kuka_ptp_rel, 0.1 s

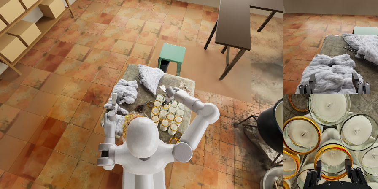R joints 105 37 -130 -82 130 55 -18, 477 -224 183, 7 3 -100, 40 -92 0, 45. L joints 0 9 1 -102 -9 26 -7, 567 216 242, 96 -15 -24, -15 -99 2, 71. Camera -113 5 1454, 49 0 -87, -2 -100 -1

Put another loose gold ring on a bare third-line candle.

R: PTP_REL {A1 -0.17, A2 -0.08, A3 -0.03, A4 0.10, A5 -0.17, A6 -0.03, A7 0.10}
R: GRIP(54.7)
